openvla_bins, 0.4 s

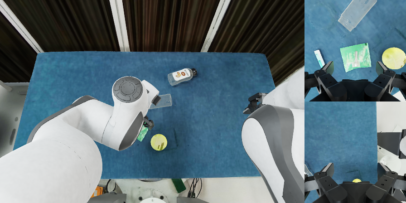R 279 75 590, -2 36 93, -6 93 -37, 85. L -57 61 783, 0 27 96, 77 62 -17, 85. Camera 880, 1 -36 -93

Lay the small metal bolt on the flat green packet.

128 128 128 128 128 128 255 129 128 129 128 128 128 254
